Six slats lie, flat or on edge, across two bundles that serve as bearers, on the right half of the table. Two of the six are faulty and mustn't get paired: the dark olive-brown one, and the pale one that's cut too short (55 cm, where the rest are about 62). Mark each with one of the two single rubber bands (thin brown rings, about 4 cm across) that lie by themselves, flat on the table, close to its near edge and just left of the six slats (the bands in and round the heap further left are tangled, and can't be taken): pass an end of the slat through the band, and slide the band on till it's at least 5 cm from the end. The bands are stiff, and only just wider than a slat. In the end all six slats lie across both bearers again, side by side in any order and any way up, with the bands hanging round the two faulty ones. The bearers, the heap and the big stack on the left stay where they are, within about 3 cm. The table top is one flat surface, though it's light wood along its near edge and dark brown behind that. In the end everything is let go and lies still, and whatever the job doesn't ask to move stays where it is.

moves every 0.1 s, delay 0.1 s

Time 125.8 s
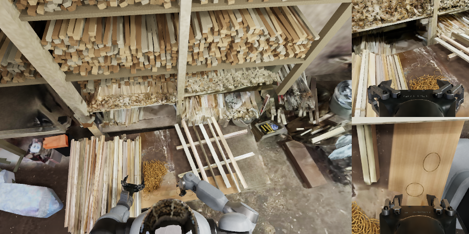C561 R511878303480598494530500405056e592772253 L443822320512559580598504482102e414744177

R503508500500498500500
R503507500
R501504500
R500504500
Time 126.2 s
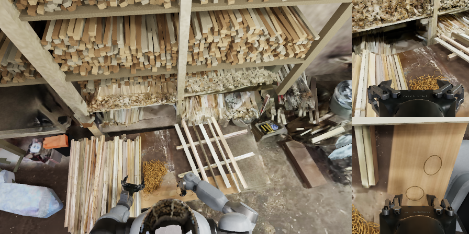C561 R512880303480598494531500405056e591772253 L443822320512559580598504482102e414744177

R499504500
R500503499
hold
hold
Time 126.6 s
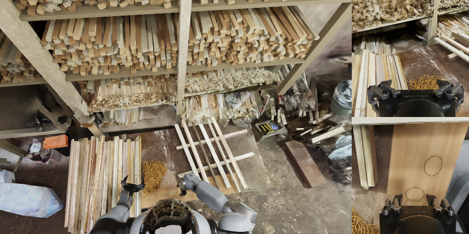C561 R512881303480598494531500405056e591773253 L443822320512559580598504482102e414744177

hold
R500501499500499500482
R500500499500499500482
R501501500500499500486
R502499500500499499495
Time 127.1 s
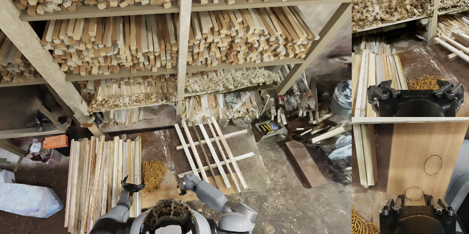C561 R512881303480598493532500405044e591772254 L443822320512559580598504482102e414744177

R502482509499498502495
R503466518498498505494
R506466533499498506504
R508476536500498505500
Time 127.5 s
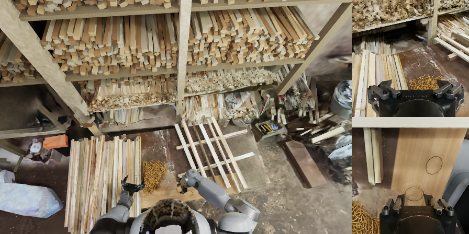C561 R512874306476597490535499406044e594771256 L443822320512559580598504482102e414744177

R510485531500498504500
R513490531499499504500
R513493531498499504500
R513495532499499503500e494500513
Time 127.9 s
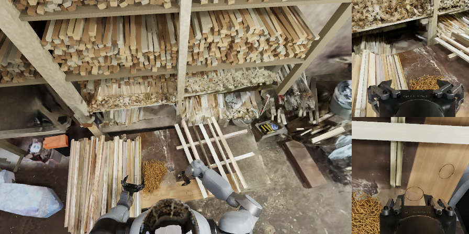C561 R516867320469594487538500407044e595768262 L443822320512559580598504482102e414744177

R508497520e493502507
R506501515499500502500
R506504513
R508504515499499502500
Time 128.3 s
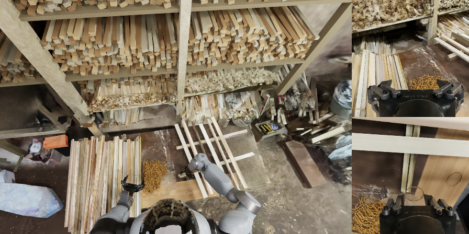C561 R519868327466593486539500408044e594768266 L443822320512559580598504482102e414744177

R505503511
R506502510
R504502508500500501500e494503500
R503501508500500502500e493504500
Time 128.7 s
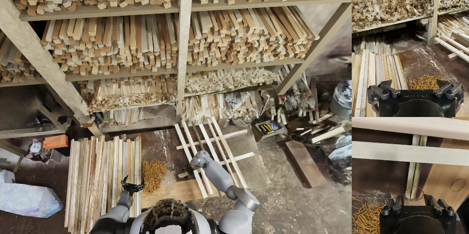C561 R521869330464592485541500409044e592768269 L443822320512559580598504482102e414744177

R503502506
R504503506499500501500
R502501505
R502499504
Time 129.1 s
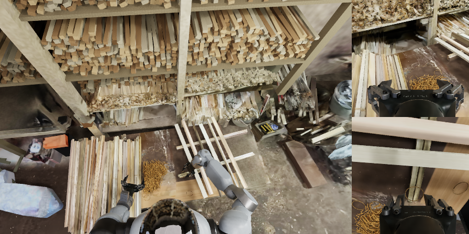C561 R522870332463591484540500409044e591769269 L443822320512559580598504482102e414744177

hold
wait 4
R500505498
R499511496
R499513496
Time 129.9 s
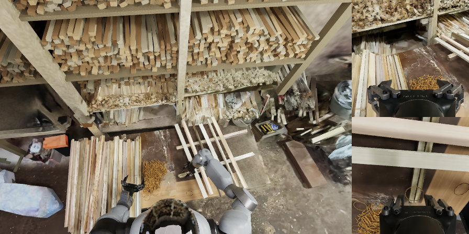C561 R522871332462591484540501408044e590769269 L443822320512559580598504482102e414744177

R500511496
R500509498
R500509497
R500507497e494504497
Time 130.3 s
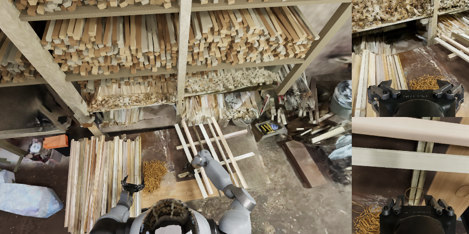C561 R521873332462591484540501408044e589769269 L443822320512559580598504482102e414744177

R500506498e494504496
R500496497
R501486497
R504478497505496500500
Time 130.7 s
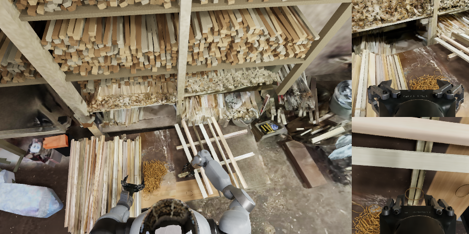C561 R521872331463591483540500409044e590769267 L443822320512559580598504482102e414744177

R507476500511492501500
R513481495514489501500
R515484493515488500500
R520487489515488499500
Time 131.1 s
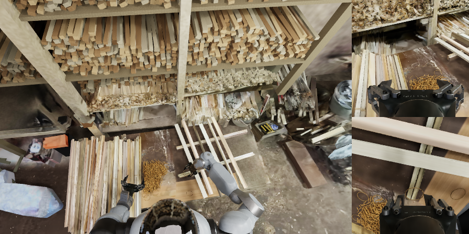C561 R526864331464593496552516416044e600766260 L443822320512559580598504482102e414744177

R521487488515488499500
R527489487515488498500
R529490486514488498500
R532491484514489497500
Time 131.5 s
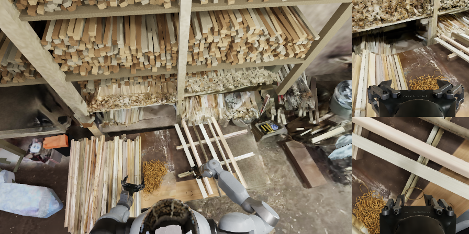C561 R537859328465593511565532431044e612758250 L443822320512559580598504482102e414744177

R533492484514489496500e528474471
R520496486507493498500e516484481
R521497488507494498500
R528495491511491497500
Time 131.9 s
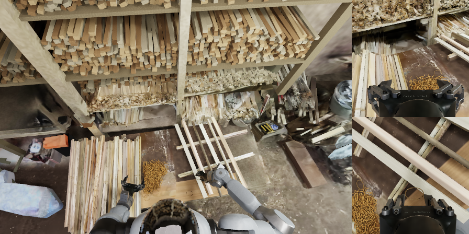C561 R547856324466592522574540445044e622749242 L443822320512559580598504482102e414744177

R526498488508493496500
R524498487507493496500
R528497487510491496500
R527500487508494496500
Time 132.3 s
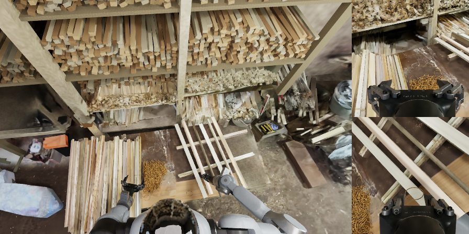C561 R556855321468590530581542458044e628741237 L443822320512559580598504482102e414744177

R526501486508494496500
R529500486510492495500
R528502486507493495500
R527502486507493495500
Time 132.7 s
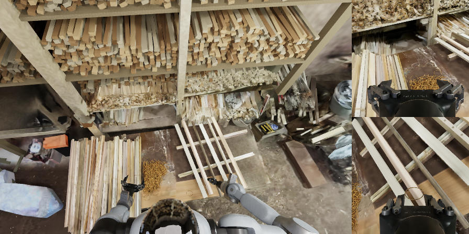C561 R569855317471587539587541474044e634729233 L443822320512559580598504482102e414744177

R532502487511492494500
R528504486507494494500e505485491
R527506484507494494500e503488492
R530503489511492493500
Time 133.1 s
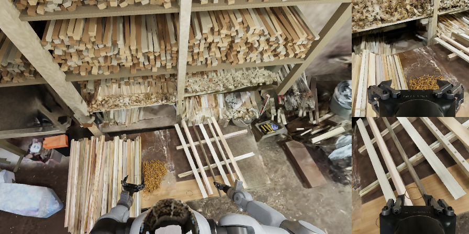C561 R578855314473584547592538486044e636723231 L443822320512559580598504482102e414744177

R526506487506495494500
R525506487507495493500
R529504490512492491500
R533511483511491489500
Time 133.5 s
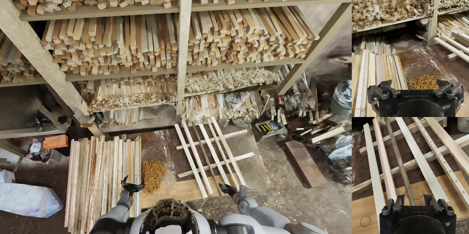C561 R588855311476579557596529500044e637720230 L443822320512559580598504482102e414744177

R530511485510492490500
R518508489506495494500
R515509490506496493500
R514507494508495492500
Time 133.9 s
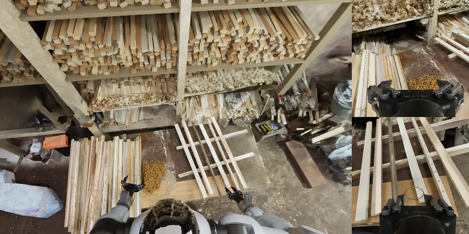C561 R599858308480572566598514514044e636721228 L443822320512559580598504482102e414744177

R513509491506495493500
R510509494504497495500
R507510495503498497500
R504509495502498498500
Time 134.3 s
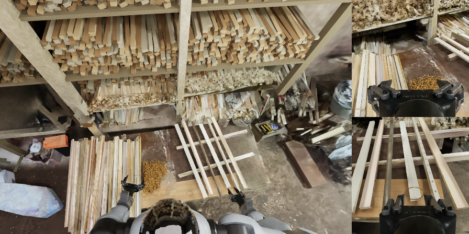C561 R603861306482569570598506520044e635724226 L443822320512559580598504482102e414744177

R505508496502498497500
R504507498503499497500e494510491
R504507498502499498500e494510491
R504507497502499498500
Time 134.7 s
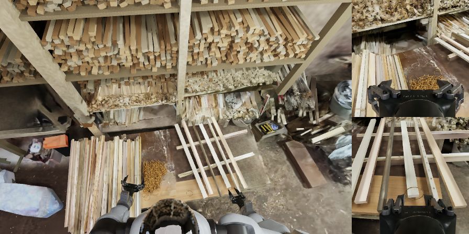C561 R604864305483568572598502522044e633727225 L443822320512559580598504482102e414744177

R504503498
R501502498
hold
hold
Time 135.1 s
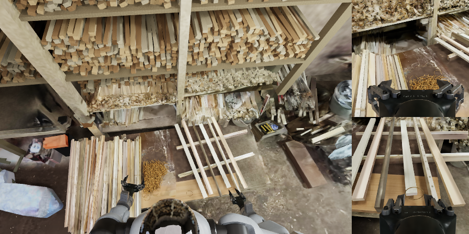C561 R606865305483567573598500522044e632730223 L443822320512559580598504482102e414744177

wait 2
R495509503
R492516506
R493515506
R497512506
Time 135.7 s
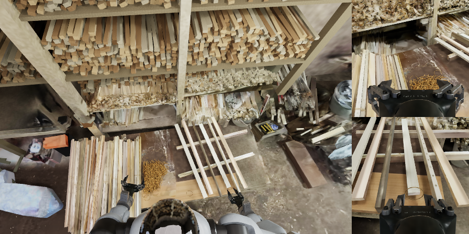C561 R604869306483567573597500523044e630733223 L443822320512559580598504482102e414744177

R499511505
R499507503
R500505502
R500506503
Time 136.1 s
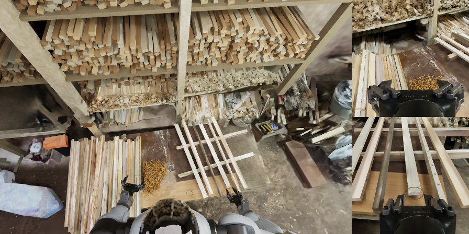C561 R603872308483567573597500522044e628737223 L443822320512559580598504482102e414744177

R499504502e495506495
R499502503e496504495
R499501504
R498500506
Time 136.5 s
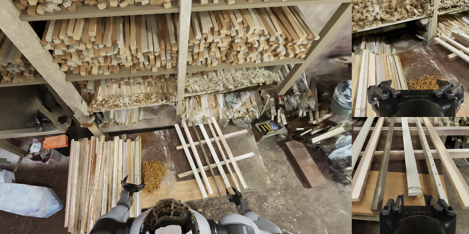C561 R603873309483567573597500522044e627739222 L443822320512559580598504482102e414744177

R498500508
R498499507
R498499504
hold
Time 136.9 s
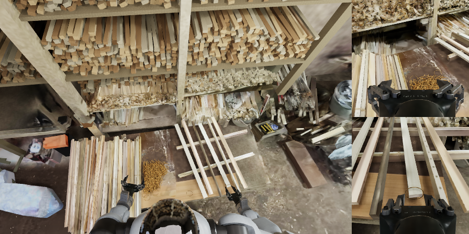C561 R602873311483567573597500522044e627740223 L443822320512559580598504482102e414744177

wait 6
R502501501
R503501501
R502501502
R500501503
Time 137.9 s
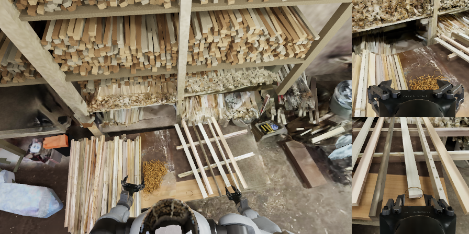C561 R602873312483567573597500523044e627740223 L443822320512559580598504482102e414744177

R499501505
R499500507
R499500506
R499500503
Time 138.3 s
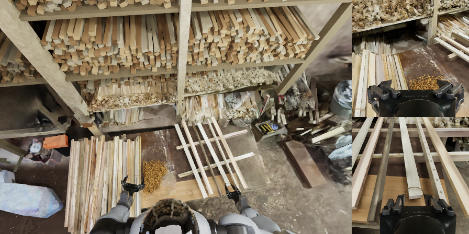C561 R602873314483567573597500522044e626741223 L443822320512559580598504482102e414744177

hold
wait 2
R500499500
R500497500
R500497502
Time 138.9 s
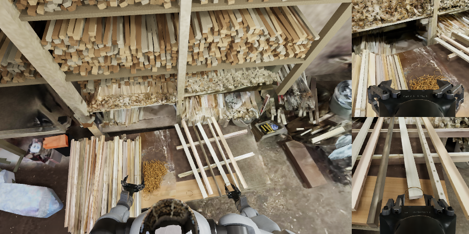C561 R601873315483567573597500523044e626741224 L443822320512559580598504482102e414744177

R501499503
R500500506
R499500507
R499500508
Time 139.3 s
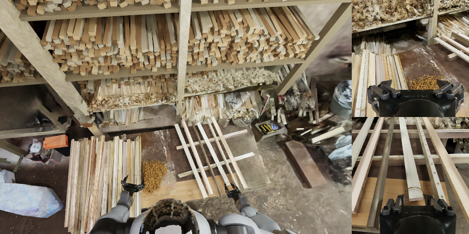C561 R601873316483567572597500523044e626741224 L443822320512559580598504482102e414744177

R499500507
R499499508
R499500506
R499499504
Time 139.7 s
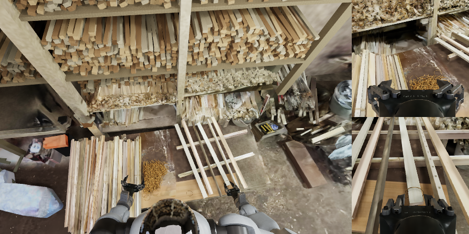C561 R600873319483567572597500523044e626742225 L443822320512559580598504482102e414744177

hold
hold
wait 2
R498500509
R495500516
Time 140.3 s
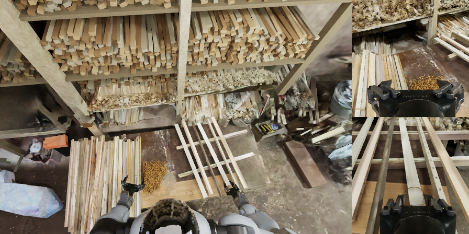C561 R600873320483567572597500523044e626742226 L443822320512559580598504482102e414744177

R494499518
R497500512
R498500509
R498501508
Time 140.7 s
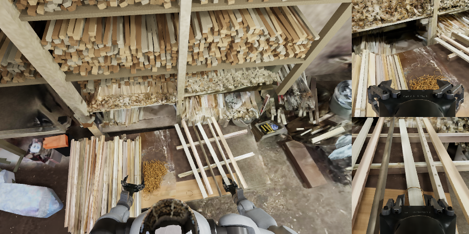C561 R598873325483567572597500523044e625744227 L443822320512559580598504482102e414744177

R497500508
R498501508
R498501508
R497501507
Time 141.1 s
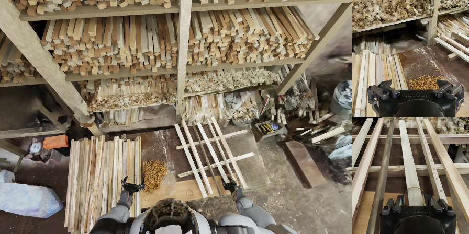C561 R597873329483567573597500522044e624745228 L443822320512559580598504482102e414744177

R498500505
R499500502
hold
hold
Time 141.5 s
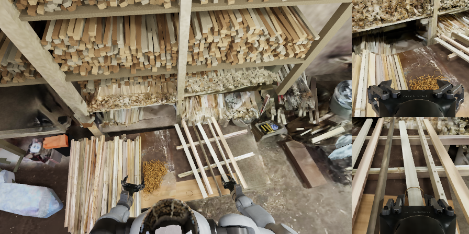C561 R596873330483567573597500523044e624746229 L443822320512559580598504482102e414744177

hold
R500501500500501500514
R500501500500501500508
hold
hold
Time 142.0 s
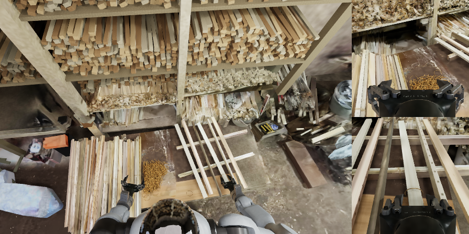C561 R596873330484567573598500522053e624746229 L443822320512559580598504482102e414744177

hold
hold
R501493498
R502486496
R502476497
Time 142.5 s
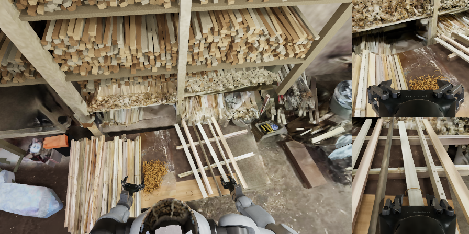C561 R597870329484567573598500522053e625743228 L443822320512559580598504482102e414744177

R500470498
R497475499496504506500
R495484499492509511500
R493487499491510512500
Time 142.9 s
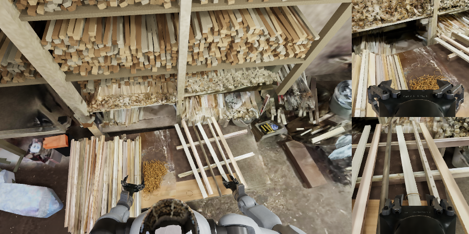C561 R597863328484569570598507516053e630736227 L443822320512559580598504482102e414744177

R491488498491510512500
R488489497491511512500
R486490496490512511500
R483491494490512511500
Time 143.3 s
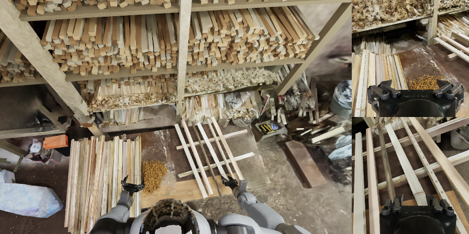C561 R593859326482577561596527494053e632732227 L443822320512559580598504482102e414744177

R481490495491511511500
R480492493491512510500
R479492493490513509500e497504493
R475493492490513509500e495507492
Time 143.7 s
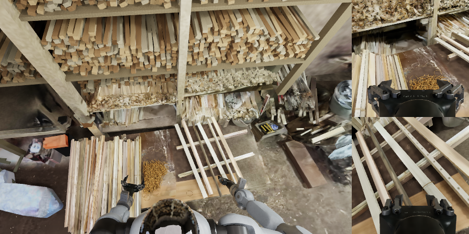C561 R586856322482583552588537472053e632731226 L443822320512559580598504482102e414744177

R474493493491513510500
R473495491490513509500
R473497490490514508500
R470497491491514508500
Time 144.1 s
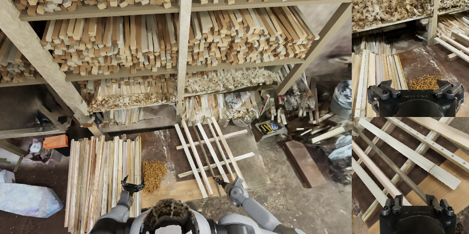C561 R576855318481588543575542449053e629735223 L443822320512559580598504482102e414744177

R471497491490514508500
R472498491490515507500
R472498493491515506500
R470500491491515507500
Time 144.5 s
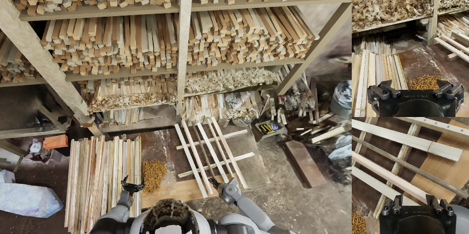C561 R566855314480592535560539430053e625741222 L443822320512559580598504482102e414744177

R471501492490515506500e478526492
R472503492490515505500e475528493
R471503493490516505500
R473505491490516505500
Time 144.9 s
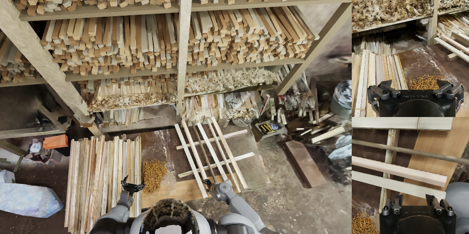C561 R554857308480595523537529412053e615753219 L443822320512559580598504482102e414744177

R474506493490516504500
R476509492490517503500
R476510492490517503500
R477512490489516503500
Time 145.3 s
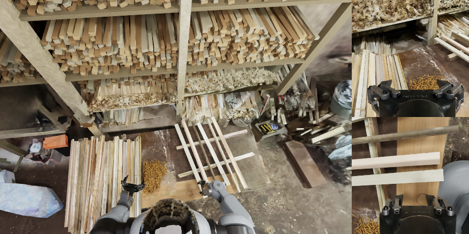C561 R545860305480597515517519403053e606761219 L443822320512559580598504482102e414744177

R479513492489516502500
R481515493489516501500
R482517493490516501500
R486520495494509501500
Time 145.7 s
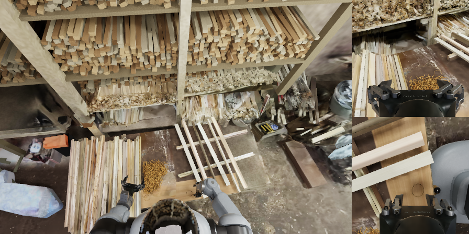C561 R537865301479598505494504400053e596768220 L443822320512559580598504482102e414744177

R491520496498502500500e479510497
R496517498e483507496
R496514497
R499512498
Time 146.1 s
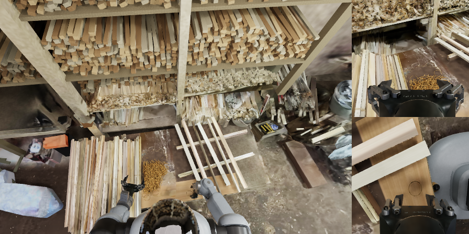C561 R533872300479598503489501401053e588772220 L443822320512559580598504482102e414744177

R499510498
R498508498
R498508499
R498508499
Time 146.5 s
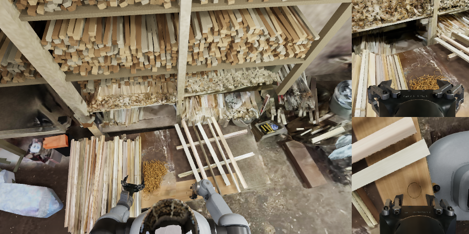C561 R532875299479598503489500401053e587773220 L443822320512559580598504482102e414744177

R498507499
R499504499e493502498
R500502501e494502498
hold
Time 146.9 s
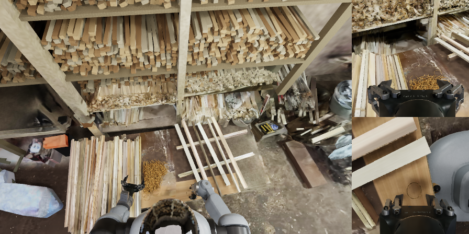C561 R531877299479598503489501401053e585773220 L443822320512559580598504482102e414744177

hold
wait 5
R501503500
R501506500
R501508501
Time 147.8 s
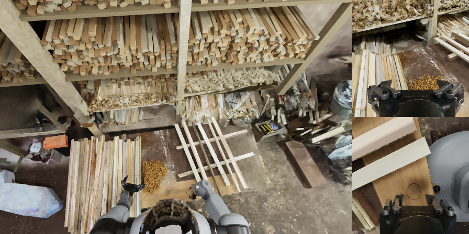C561 R532879299480598503489500401053e584774220 L443822320512559580598504482102e414744177

R500507502
R500506501
R499505501
R499503500
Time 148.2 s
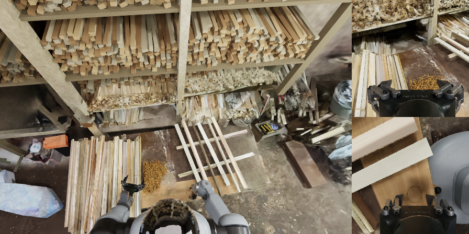C561 R532881299480598503489501401053e583774220 L443822320512559580598504482102e414744177

hold
hold
hold
R500501500500500500479
R500501500500500500479
